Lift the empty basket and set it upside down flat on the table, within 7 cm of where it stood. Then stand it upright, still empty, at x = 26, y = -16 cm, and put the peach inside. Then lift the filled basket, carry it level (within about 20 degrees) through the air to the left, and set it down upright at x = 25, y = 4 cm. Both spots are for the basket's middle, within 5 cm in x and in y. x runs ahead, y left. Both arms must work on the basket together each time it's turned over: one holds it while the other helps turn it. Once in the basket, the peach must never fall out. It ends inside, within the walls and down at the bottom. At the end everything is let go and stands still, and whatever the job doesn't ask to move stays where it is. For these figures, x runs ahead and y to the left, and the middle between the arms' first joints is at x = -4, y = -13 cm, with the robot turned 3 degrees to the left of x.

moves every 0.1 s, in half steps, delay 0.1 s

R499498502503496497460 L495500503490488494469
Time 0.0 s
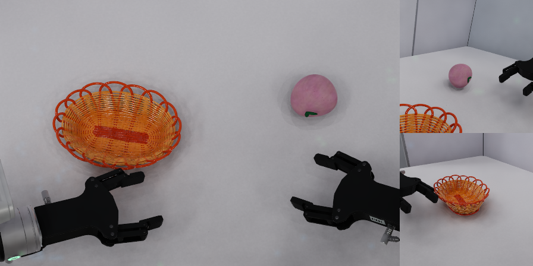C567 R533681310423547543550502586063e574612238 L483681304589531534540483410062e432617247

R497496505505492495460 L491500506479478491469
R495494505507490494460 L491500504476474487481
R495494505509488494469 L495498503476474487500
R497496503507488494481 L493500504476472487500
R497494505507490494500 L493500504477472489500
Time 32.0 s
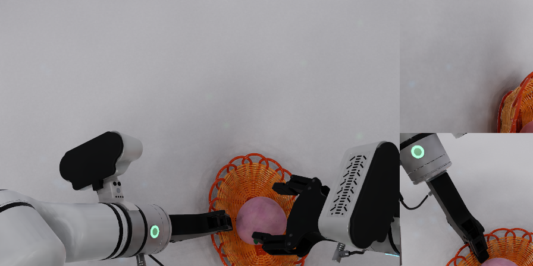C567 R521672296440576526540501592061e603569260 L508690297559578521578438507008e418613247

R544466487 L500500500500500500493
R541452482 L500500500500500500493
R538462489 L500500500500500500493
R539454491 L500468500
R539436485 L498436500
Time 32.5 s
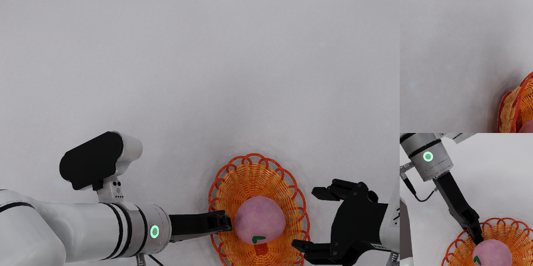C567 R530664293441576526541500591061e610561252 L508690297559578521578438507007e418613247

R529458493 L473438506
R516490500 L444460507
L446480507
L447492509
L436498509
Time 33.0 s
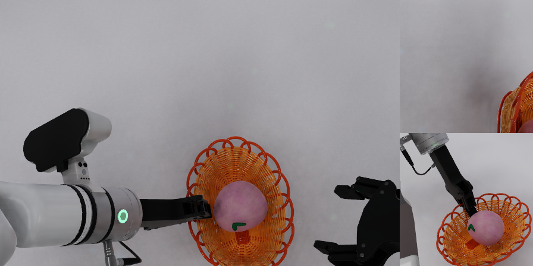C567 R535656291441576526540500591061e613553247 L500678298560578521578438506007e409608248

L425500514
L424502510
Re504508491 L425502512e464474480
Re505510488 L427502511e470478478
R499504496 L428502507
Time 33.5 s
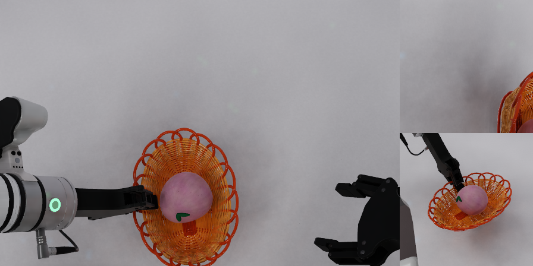C567 R535655292441576526542501591061e613553246 L484678301560577521579438505007e399601245

L426502507
L427500513
L430508510
L430514508
L441516504
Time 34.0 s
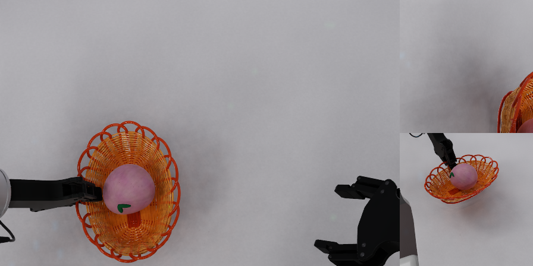C567 R535656291441576526541500591061e614554246 L464679304559578521579438505007e393596242

L467536502e514520490
L488558501
L505552495
Re504508489 L510532498
Re504508489 L509512502500498498514
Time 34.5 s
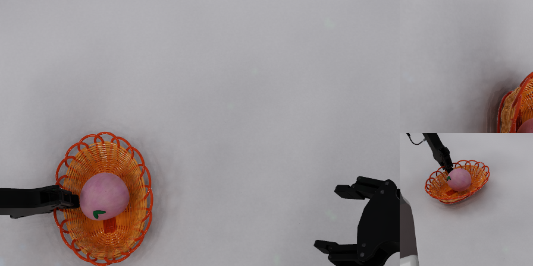C567 R535656291441576526541500591061e614554246 L457690304559578521579439506007e396599241

R503502495 L504502501500498500512
L502500501500500500509
hold
hold
hold
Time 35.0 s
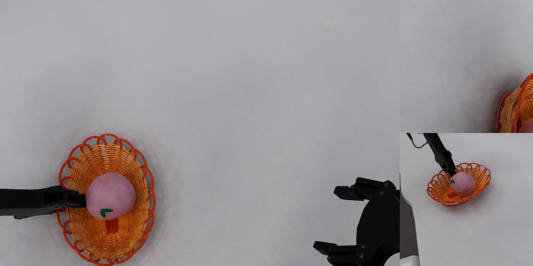C567 R535656291441576526540500591061e614555245 L458691305559578521579439507018e397600241

hold
L486478493
L471458488
L456452486
L457454485
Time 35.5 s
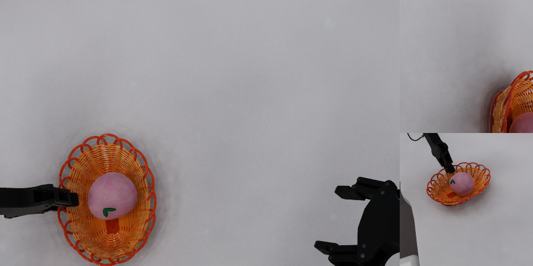C567 R535656291441576526541500591061e614555244 L455685303560577521578438507018e394597239

L469468489
L475474491
L482472492
L481474496
L485480495
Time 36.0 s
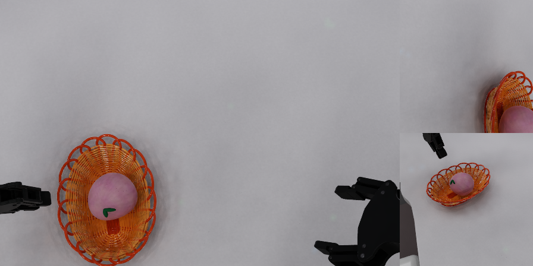C567 R535656291441576526541500591061e614555244 L449676301559578521578438507018e389591235

Re504510491 L486484495e497494486
Re504512491 L488486495e499498488
R499504496 L492492494
L493492496
L491490498
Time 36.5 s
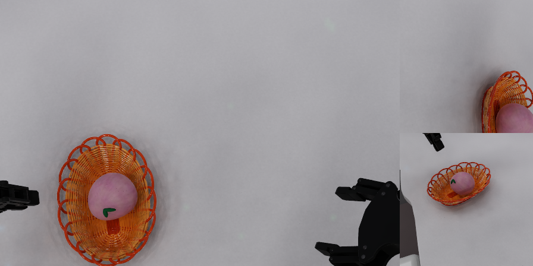C567 R535656291441576526540500592061e615556243 L447672300559578521578438507018e388589233

L491490498
L493492497
L496496499
hold
hold
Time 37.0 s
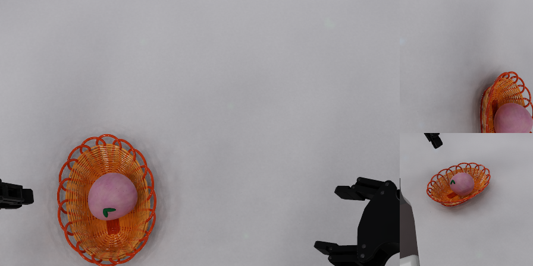C567 R535656291441576526540500591061e615557243 L446670300559578521579438507018e387588233

hold
hold
hold
hold
hold
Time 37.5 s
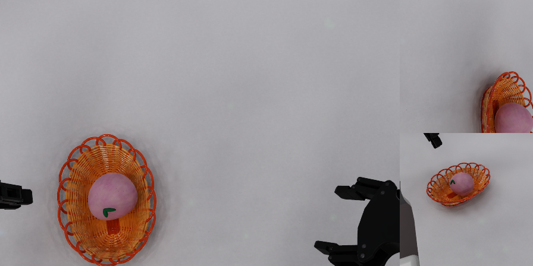C567 R535656291441576526540500591061e615557243 L445670300559578521579439507018e387588233

hold
hold
hold
hold
hold
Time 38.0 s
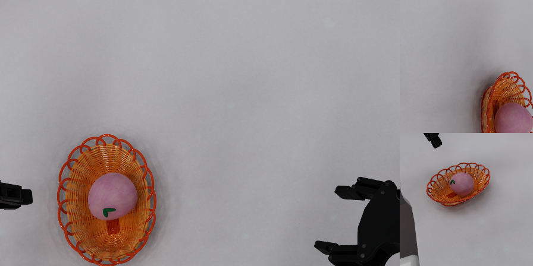C567 R535656291441576526541500591061e615557243 L445670300559578521579439507018e387588233

hold
hold
hold
hold
hold
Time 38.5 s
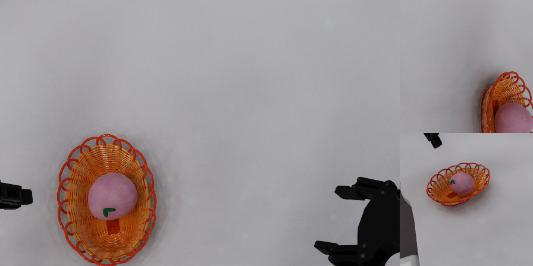C567 R535656291441576526541500591061e615557243 L445670300559578521579439507018e387588233

done
